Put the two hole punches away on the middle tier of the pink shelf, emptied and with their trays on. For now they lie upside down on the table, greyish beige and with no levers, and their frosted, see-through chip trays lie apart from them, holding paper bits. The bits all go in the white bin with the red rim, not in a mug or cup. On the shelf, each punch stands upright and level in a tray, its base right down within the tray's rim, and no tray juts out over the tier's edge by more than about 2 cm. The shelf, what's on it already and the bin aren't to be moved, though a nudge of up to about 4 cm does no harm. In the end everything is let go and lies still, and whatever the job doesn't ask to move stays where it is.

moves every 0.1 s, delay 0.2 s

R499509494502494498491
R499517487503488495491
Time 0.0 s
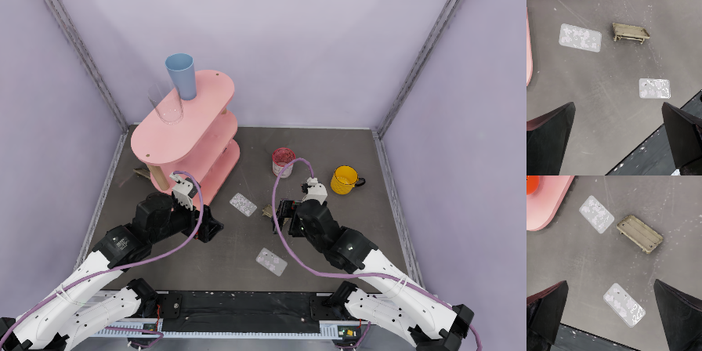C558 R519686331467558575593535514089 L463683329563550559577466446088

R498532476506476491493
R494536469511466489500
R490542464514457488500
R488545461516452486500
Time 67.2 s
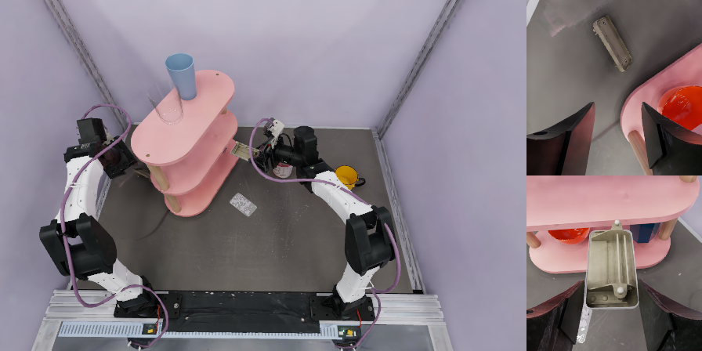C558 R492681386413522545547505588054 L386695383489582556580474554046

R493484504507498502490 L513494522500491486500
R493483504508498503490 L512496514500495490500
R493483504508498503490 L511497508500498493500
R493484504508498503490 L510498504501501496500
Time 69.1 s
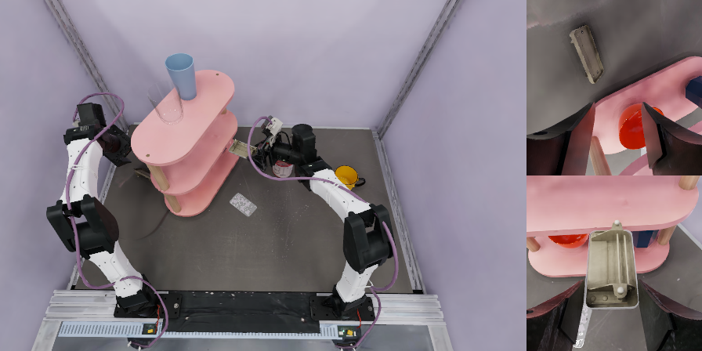C558 R491680387413521544546503589054 L387693393493584554564462567046

R499495501503499501490 L505498504
R499495501503499501490 L505498504
R499495501503499501490 L505497504
R499495501503499501490 L505497504
R499495501503499501490 L505497505
R499495500503499501490 L505498505
R499497500 L505498505
L505499504
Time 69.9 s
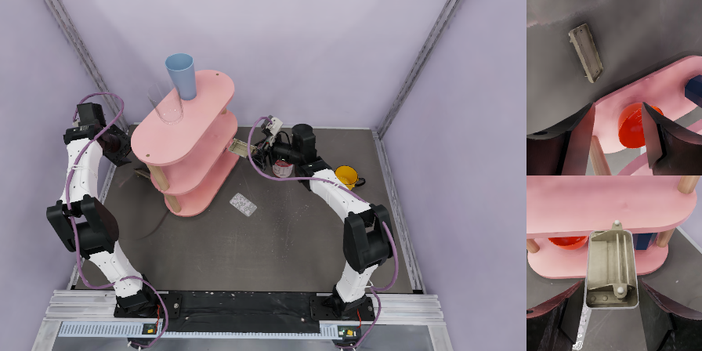C558 R491679387413520545546502589054 L387693393494584554563462567046

L505499504
L505499504
L505499504
L505499504
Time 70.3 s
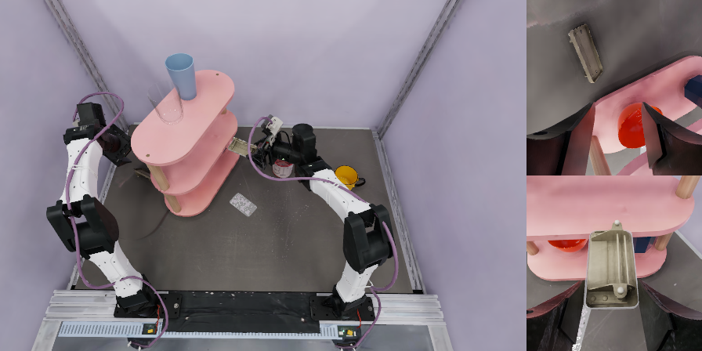C558 R491678388412518545546501589054 L387693393494584554563462567046

R487501506500498500490 L505499504
R474501514500497500490 L505499504
R473500515500497500490 L503499503
R468501515 L501499502
R468502515
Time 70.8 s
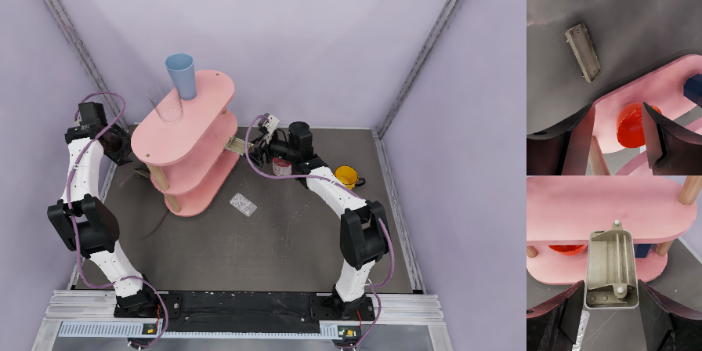C558 R486678390411517542543500590054 L388693393494584554564462566046

R467500518
R466505519497503499490
R470510517496503498490
R476511516495504498490
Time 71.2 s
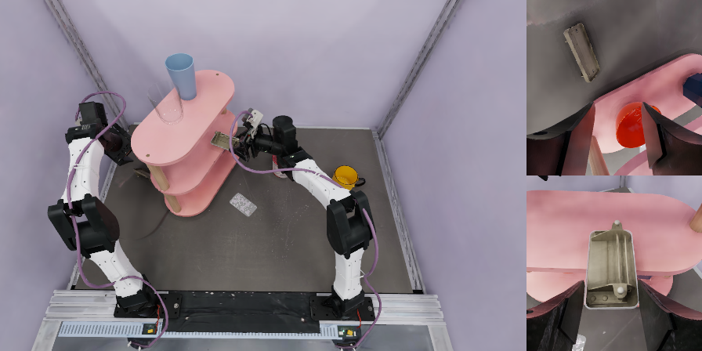C558 R474677395409515539539498592054 L389693394495584554564462566046

R487509512495504498490
R491508509495505498490
R492507508496505499490
R491506509497504499490
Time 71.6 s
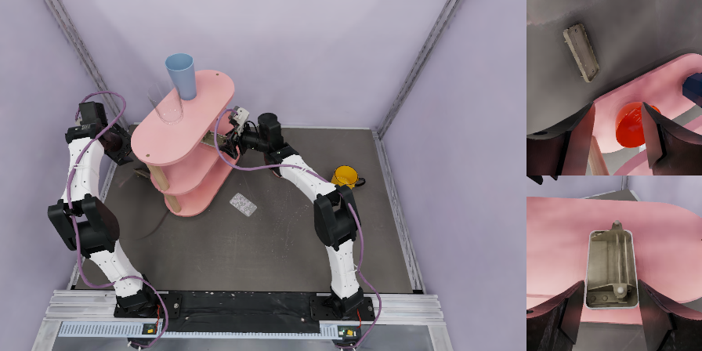C558 R466680399409517539539498592054 L389693394495584554564461566046

R491507507496503500490
R494508506496503500490
R497508505496504500490
R497506505497504500490
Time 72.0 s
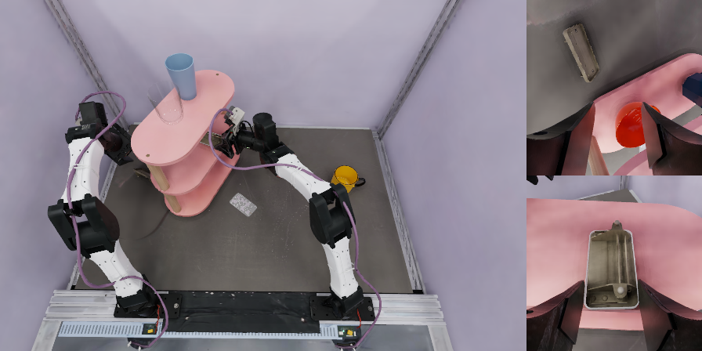C558 R462682400410517539539498592054 L389693394495584554564461566046

R498504505497504500490
R498503504498503500490
R499502504498503501490
R500503504498503501490
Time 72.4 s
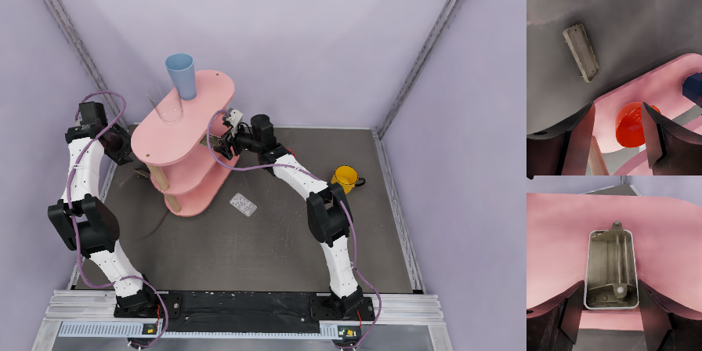C558 R461685401410519539540499592054 L389693394495584554564461566046

R501504504498503501490
R501504504497503500490
R501504503497503500490
R501504503497503500490
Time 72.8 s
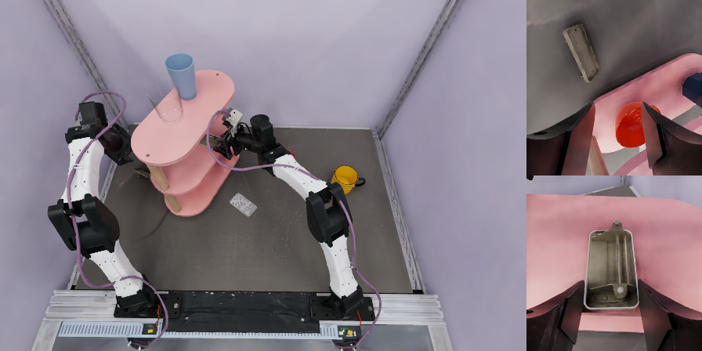C558 R461685401410518539540498592054 L389693394495584554564461566046

R501504503497503500490
R501504503497503500490
R501504503497503500490
R501504502497503500490
R501503502498502500490
R501503501
R501503501
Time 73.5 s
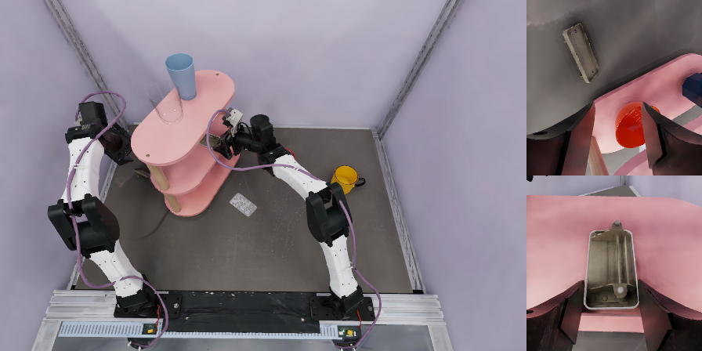C558 R461685401410518540541500591054 L389693394495584554564461566046

R501503501
R501503501
R501503501
R501503501
R501503501
R501503501
R501503501
R501503501
R501503500
R501503500
R501503500
R501503500
R501502500
R501502500
R501503500
R500501500
R500500500
R500500500500500500519
R500500500500500500519
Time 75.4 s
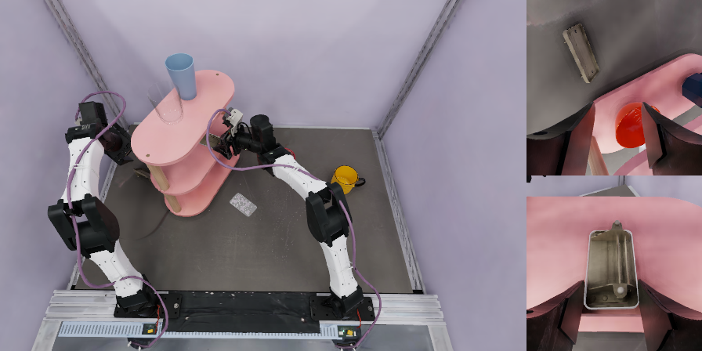C558 R461685402410518541541500591054 L389693394495584554564461566046

R500500500500500500517
hold
R500502498
R500502498
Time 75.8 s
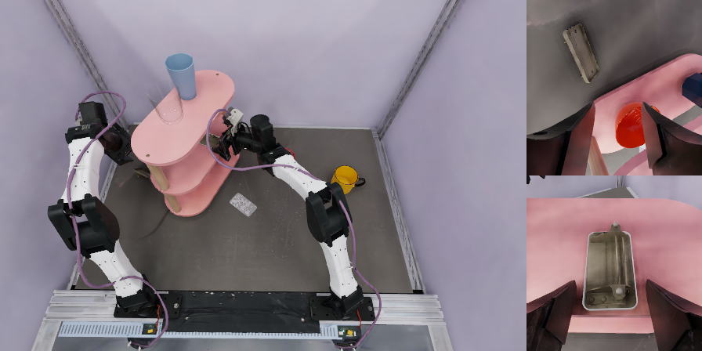C558 R461685402411517541542500591072 L389693394495584554564461566046

R500502498
R506500496
R513499493
R523497488
R532493484
R545490476
R553488473498500498500
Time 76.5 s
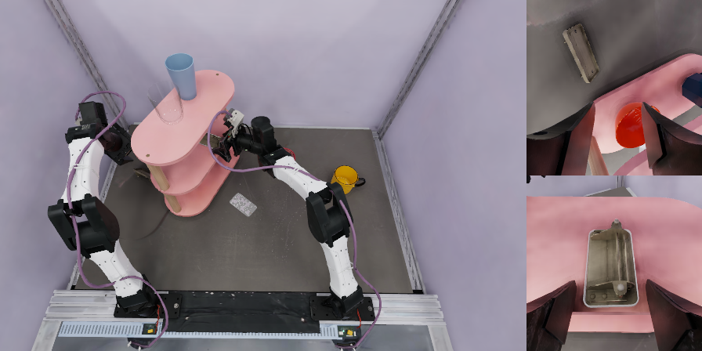C558 R462685401411517542542500591072 L389693394495584554564461566046

R550505462496503493500
R542518453495505489500
R531537444492507484508
R524551443490509481508
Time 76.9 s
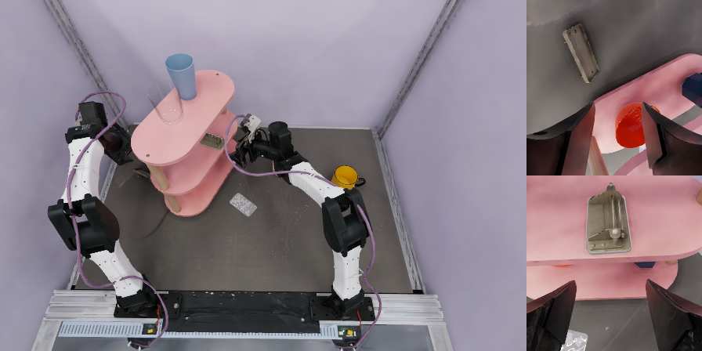C558 R477687394413522544546503589072 L389693394495584554564461566046

R522560443488511479506
R524565444488512477500
R526560451489513478500
R526552457491513480500
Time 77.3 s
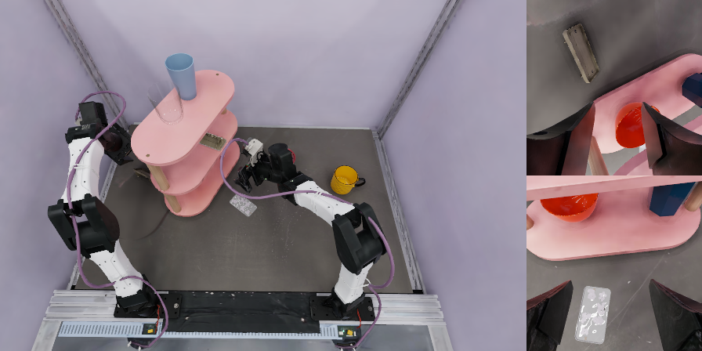C558 R482701376421540547553504585080 L389693394495584554564461566046

R522540469493511485500
R518533478495509489500
R513524488497507493500
R508521494498504496500
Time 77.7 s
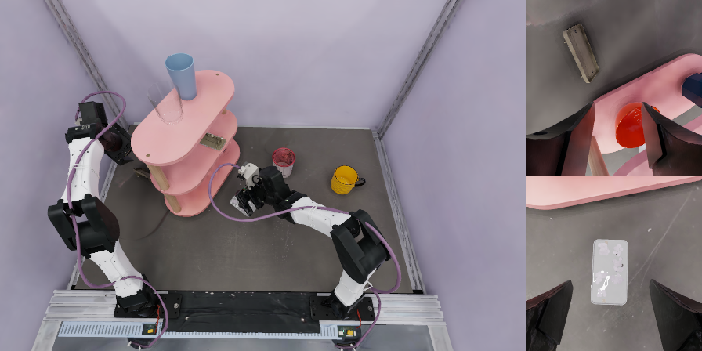C558 R486718364434558549560501580080 L389693394495584554564461566046

R505514496498502498500
R504512497
R504511495
R504509494
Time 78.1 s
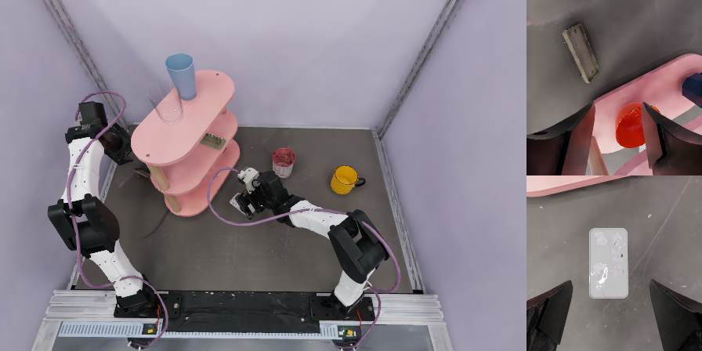C558 R488721363438560551563500577080 L389693394495584554564461566046

R505509494
R505509494
R505509494
R505509494
R505509494
R504508495
R503506497
R502502498
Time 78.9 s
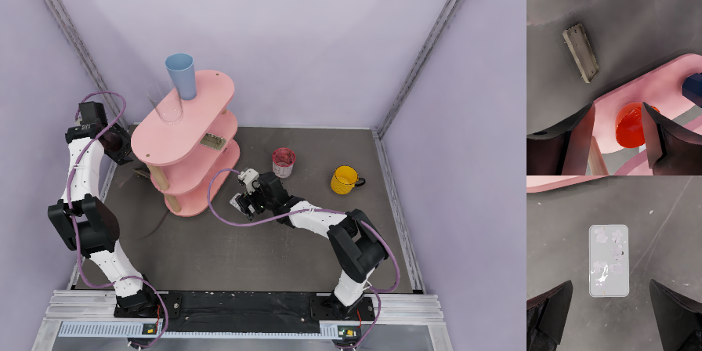C558 R488723362439561550564500577080 L389693394495584554564461566046

R502502499
R502502499
R501502499
R502502499
R502502499
R501502499
R501502499
R501502499
R501502499
R501502499
R501502499
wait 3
R498508501
R496516502
R496515502
R495516502
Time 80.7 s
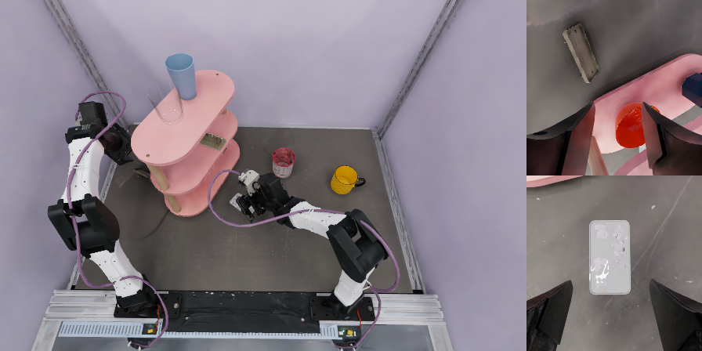C558 R488725362439562550564501577080 L389693394495584554564461566046

R493510503
R492507504503500502500
R492508503
R493507503
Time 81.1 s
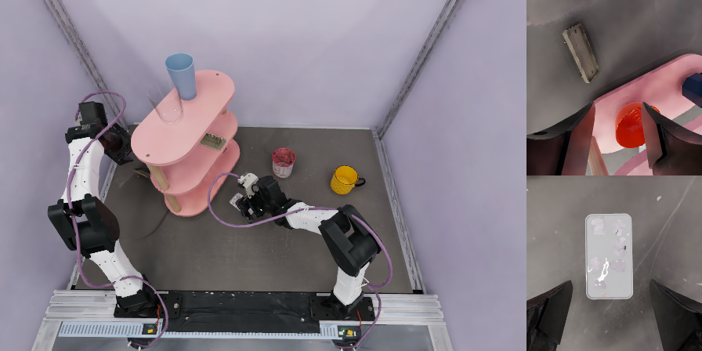C558 R488731362440563549564501577080 L389693394495584554564461566046

R493505504
R495503503
R495502503
R495503502
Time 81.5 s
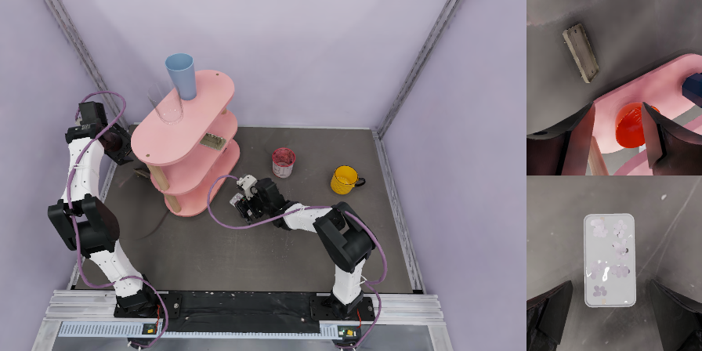C558 R487734363440563550564501577080 L389693394495584554564461566046

R495503502
R496503501
R496501500
R497501499
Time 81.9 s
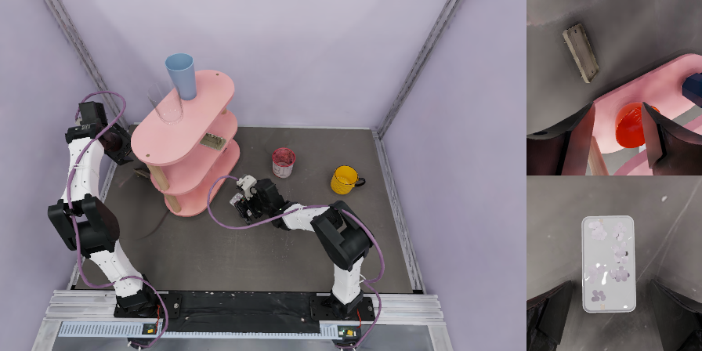C558 R486735363440562550564501577080 L389693394495584554564461566046

R498501499
R498501499
R498501499
R498501499
R498501499
R498501499
R498501499
R498501499
R499500499
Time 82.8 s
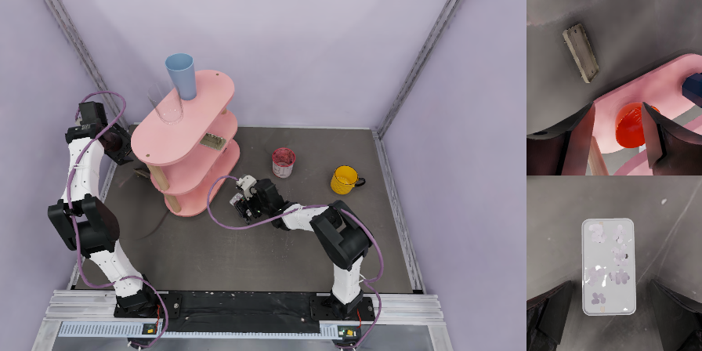C558 R486735364439561551564500577080 L389693394495584554564461566046

hold
hold
hold
R500500499499500499462
R500501499499500499462
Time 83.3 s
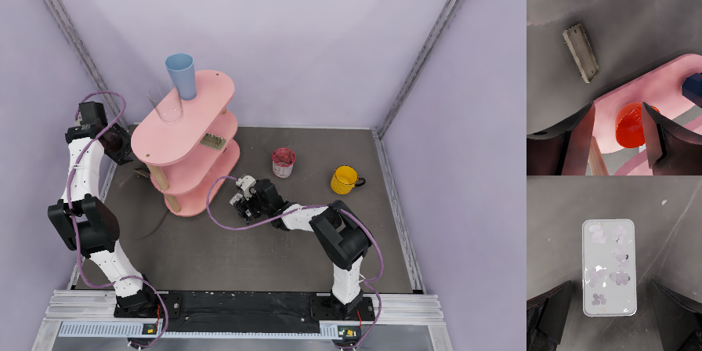C558 R486735364439561551564500577080 L389693394495584554564461566046

R500501499499500499473
R501500499499500499489
R501501499499500499489
R501501499499499499489
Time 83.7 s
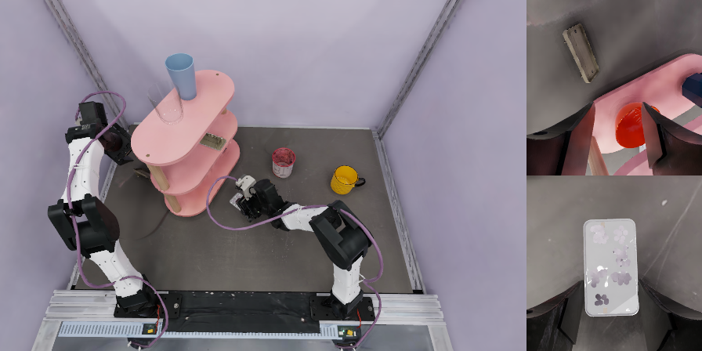C558 R486735364440561551564500576054 L389693394495584554564461566046

R501501499
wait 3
R501493499
R501486499
R501474499
R501463499
R511451505501499499490
R520440514503498500490
R534433527505495499490
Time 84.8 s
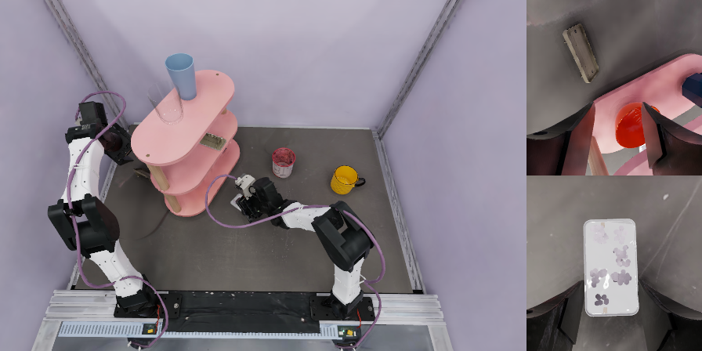C558 R487733362442565548564501577054 L389693394495584554564461566046

R549432536506493497490
R555435540506490496490
R555440537505485495490
R552444535503481495490
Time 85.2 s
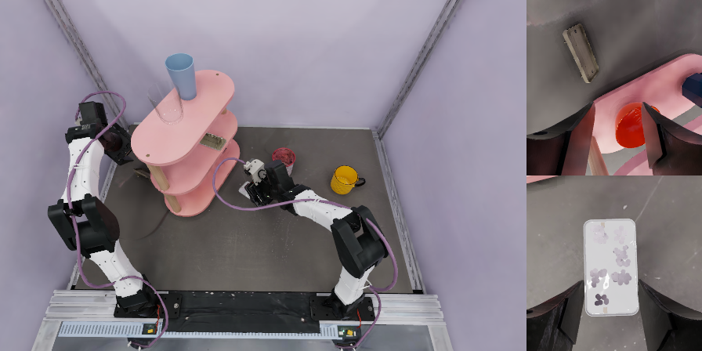C558 R497718371443566549564499577054 L389693394495584554564461566046

R549447535503478495490
R551462535501477494490
R553477532498477492490
R551494525497479492490
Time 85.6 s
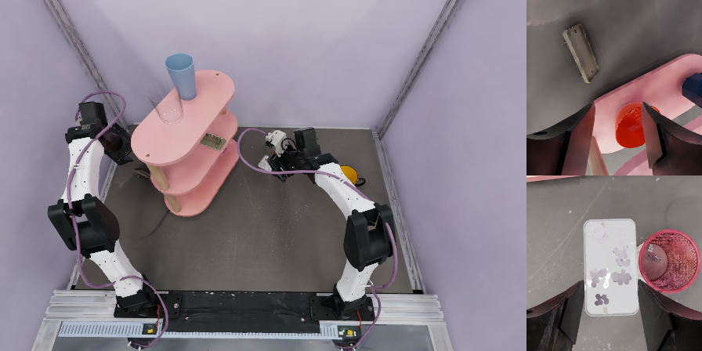C558 R515699388441565547556491582054 L389693394495584554564461566046

R548503520497482493490
R538509510497485495490
R529507506498487497490
R519503503500489499490
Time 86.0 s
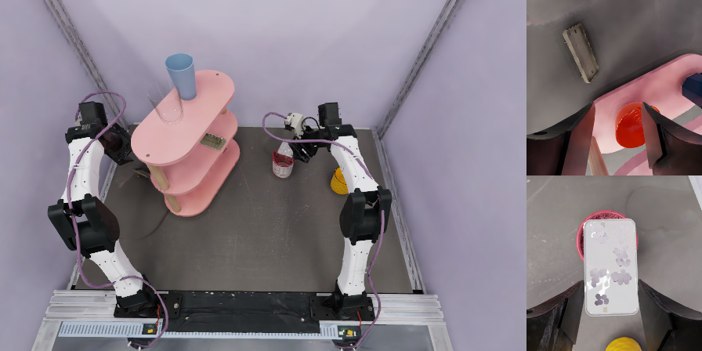C558 R533698401441571539544488589054 L389693394495584554564461566046

R514498503501491500490
R506490501505491492490
R500484501508491483490
R496480500511490474490
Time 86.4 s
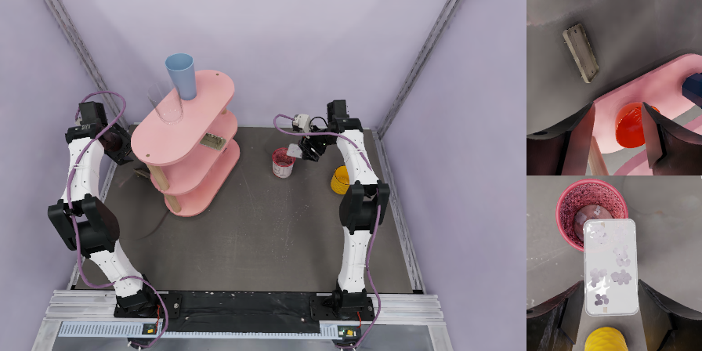C558 R540702404442575532536488592054 L389693394495584554564461566046

R493480499513490468490
R493484498514491465490
R498487498515492463490
R503483498517494463490
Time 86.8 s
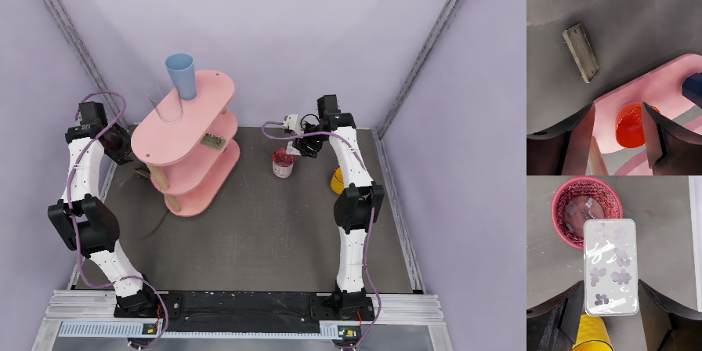C558 R537698405456583535523473594054 L389693394495584554564461566046

R505477499519494464490
R505469502521495469490
R505464506522496474490
R508466507518498483490
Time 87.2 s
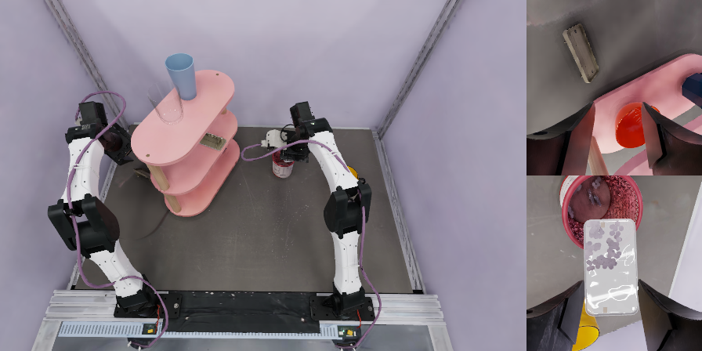C558 R533702402482591537502463593054 L389693394495584554564461566046

R510469508514500490490
R511472507511501495490
R509474505509500498490
R507475503508500499490
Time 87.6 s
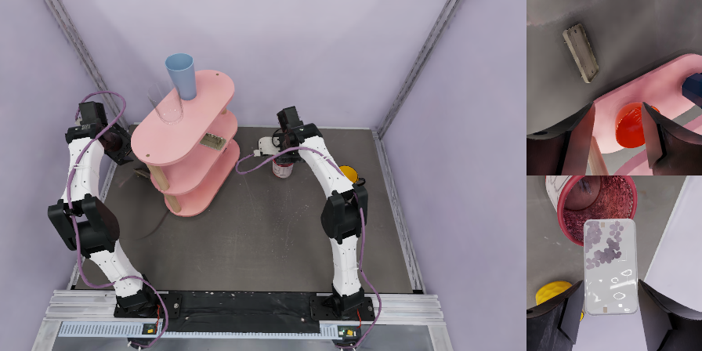C558 R532700403495589545491454588054 L389693394495584554564461566046

R506475502507500500490
R506475501507500500490
R506475501507500500490
R506475501507500500490
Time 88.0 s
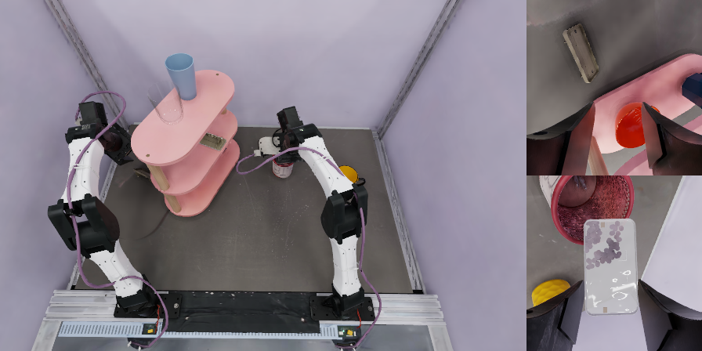C558 R532700403496588547490453588054 L389693394495584554564461566046

R505475501507500500490
R506475501507500500490
R505477501506500500490
R504482501505500500490
R504486501504501500490
R504486501504501500490
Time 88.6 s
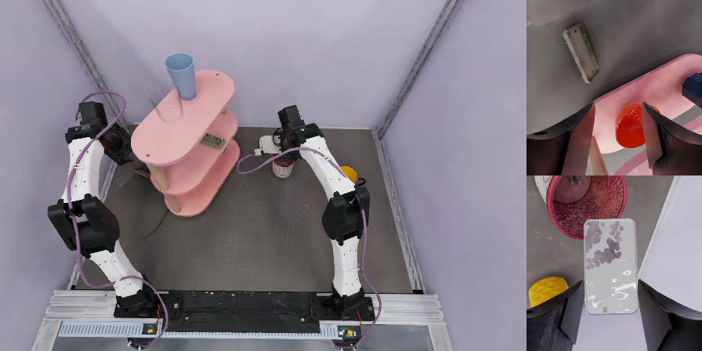C558 R533697403496587549490451587054 L389693394495584554564461566046

R504486501504501500490
R504486501504501500490
R504486501504500500490
R503487501504500500490
R503488501503500501490
R503489501503500501490
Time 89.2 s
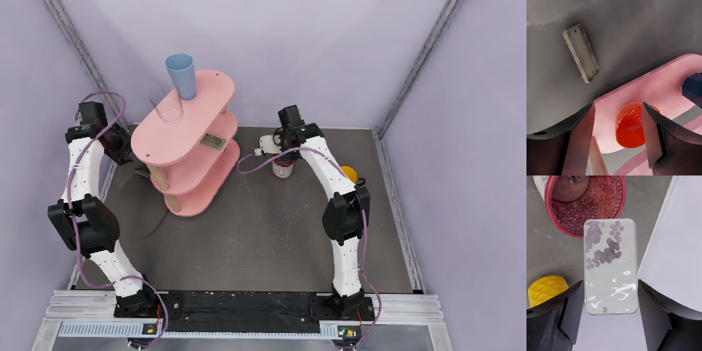C558 R533697403497587549490451586054 L389693394495584554564461566046

R503490500
R503490500
R503490500
R503490501
R503490501
R503491501
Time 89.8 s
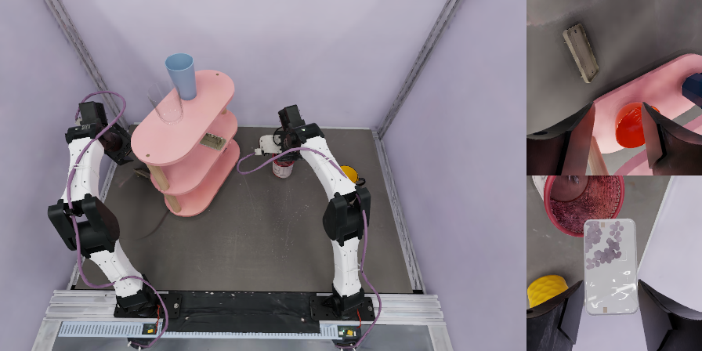C558 R533696403497587550490450586054 L389693394495584554564461566046

R503493501
R503494501
R503495501
R502495501
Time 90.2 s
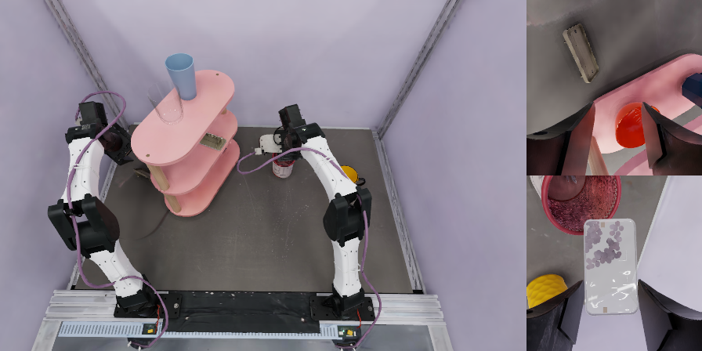C558 R533695403496586551490449585054 L389693394495584554564461566046

R502495501
R502495501
R502495501
R502495501
R503495499501498491490
R503495498500495483490
R500499499500492475490
R495502500499490470490
R488507502499490466490
R487515503497491463490
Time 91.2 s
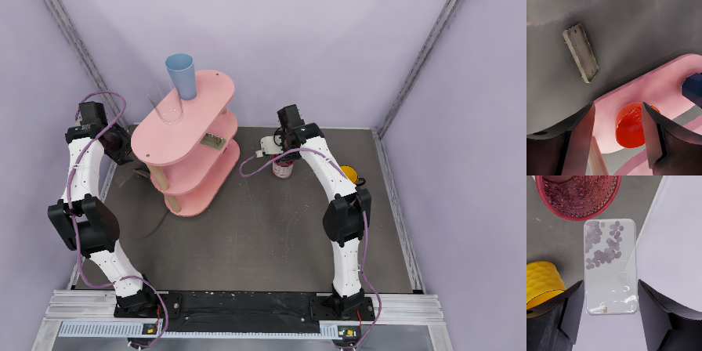C558 R535693403505585553480449584054 L389693394495584554564461566046

R488523502496493461490
R489524501496494460490
R491521499496496461490
R491516499497496462490
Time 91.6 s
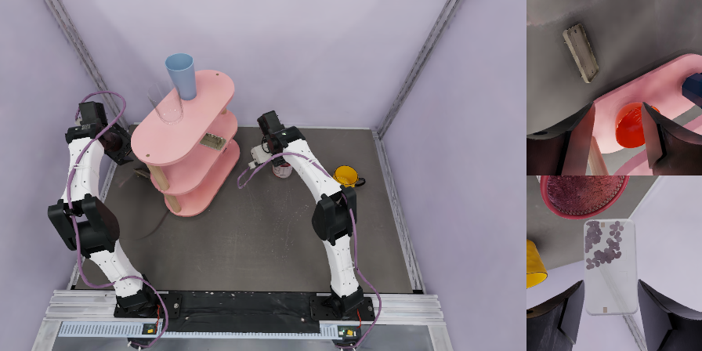C558 R529694404524580555458458580054 L389693394495584554564461566046

R490512500500497466490
R490509500502498470490
R489506501508498475490
R488503503513498479490
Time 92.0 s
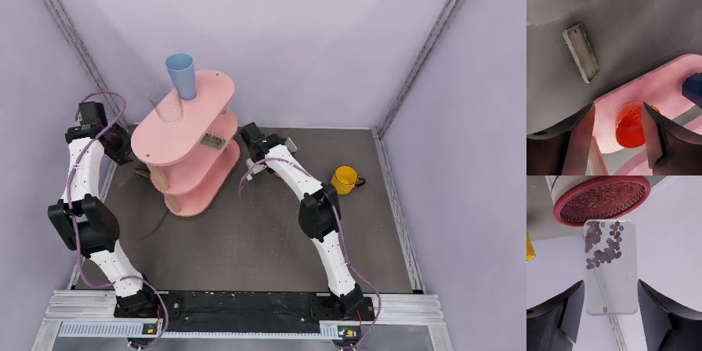C558 R525699404544571556443473578054 L389693394495584554564461566046

R489504501515497479490
R490502498515497480490
R491492497517497482490
R491483497518497484490
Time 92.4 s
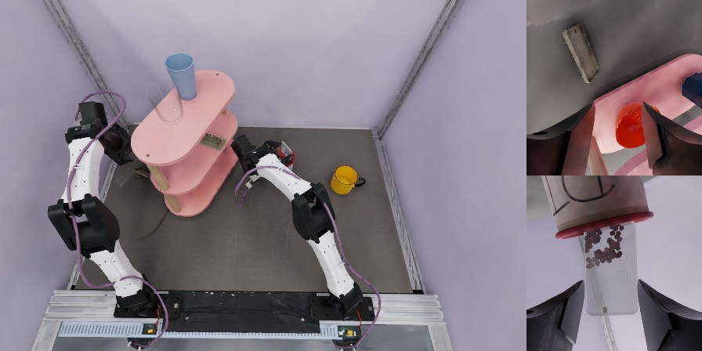C558 R522704404554557562436480574054 L389693394495584554564461566046

R493482496515498487490
R494486495512498489490
R497489494506499491490
R499492492501500492490
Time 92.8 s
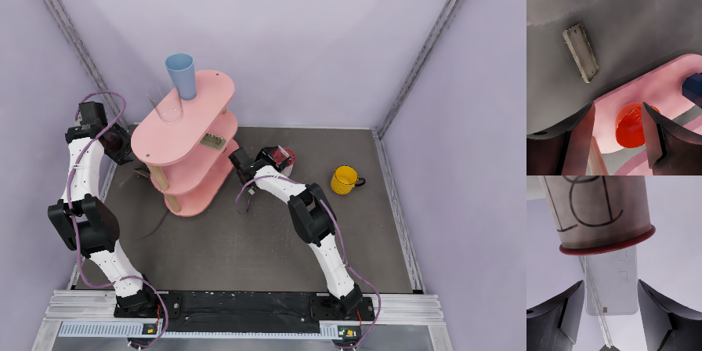C558 R520705403557543570430481569054 L389693394495584554564461566046

R499482493499501494490
R500474492499501494490
R500463493499501494490
R499455494501501495490
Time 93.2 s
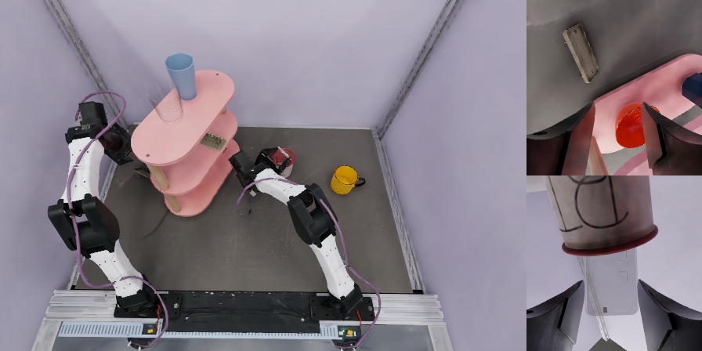C558 R521706402558541571428484568054 L389693394495584554564461566046

R497452496503501497490
R497455496504501498490
R497468495503501497490
R498480495502501496490
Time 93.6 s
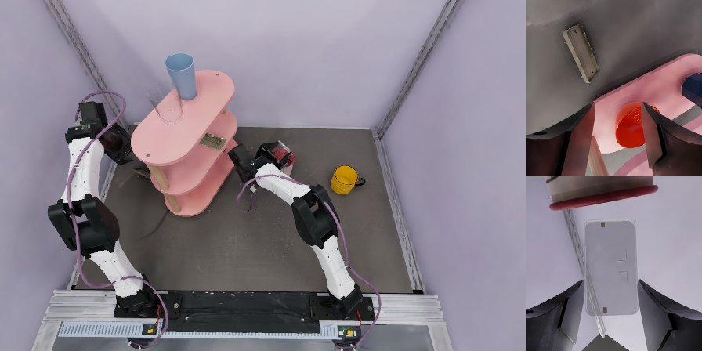C558 R520696402558541571428484568054 L389693394495584554564461566046

R498488495501501496490
R498490495501501496490
R498490495501501496490
R498489496502501496490
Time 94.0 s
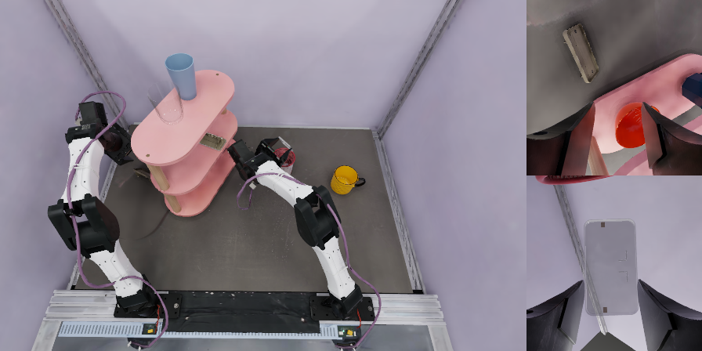C558 R520692402558540571428483568054 L389693394495584554564461566046

R497489496502501497490
R497489496502501497490
R497489496502501497490
R497489496502501497490
R497489496502501497490
R498491496502501497490
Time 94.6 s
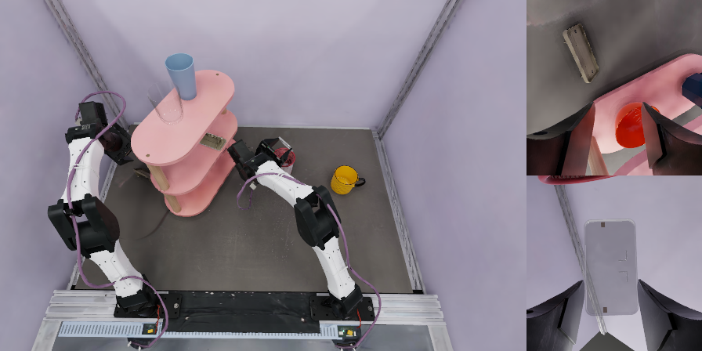C558 R520692402558540571428483568054 L389693394495584554564461566046

R499495497
R501499498
hold
hold
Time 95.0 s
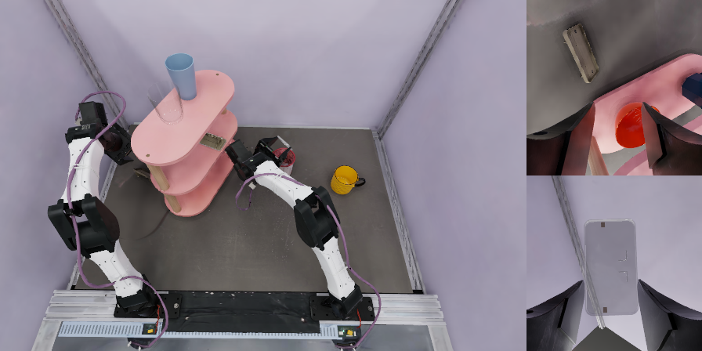C558 R519689401559538572428484567054 L389693394495584554564461566046

hold
hold
hold
hold
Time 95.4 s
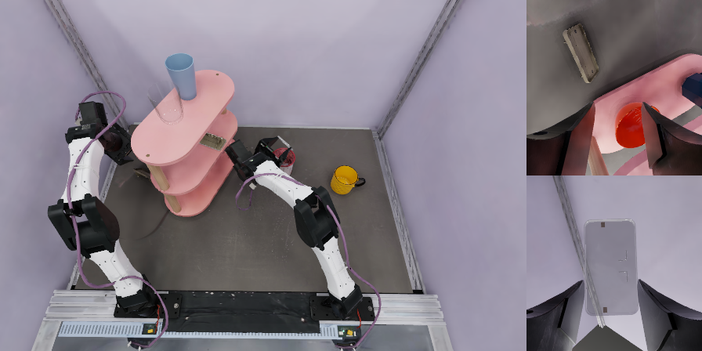C558 R520689401559538571428484568054 L389693394495584554564461566046

hold
hold
R500494501
R500487501
R504489490496499505490
